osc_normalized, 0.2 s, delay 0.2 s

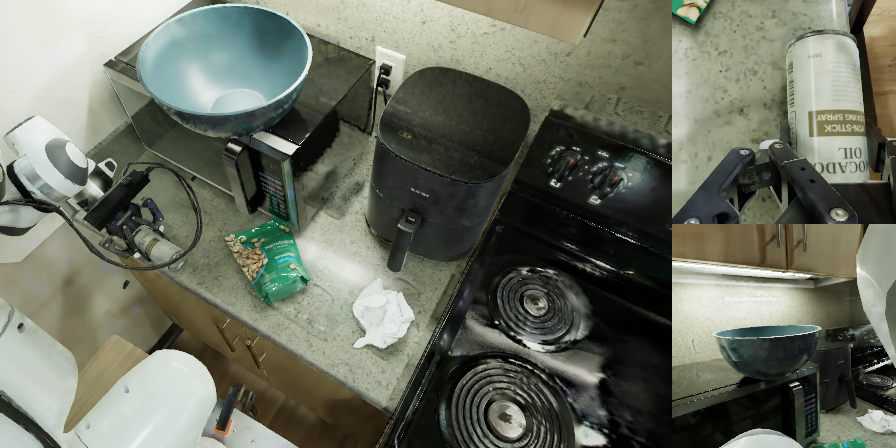R 324 349 23, 2 -50 -86, -99 8 -7, 53. Camera 62 -237 900, 48 25 -84, 46 -89 0

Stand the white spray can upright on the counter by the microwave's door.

[-0.004, 0.014, 0.118, 0.213, -0.018, -0.005, 0.70]
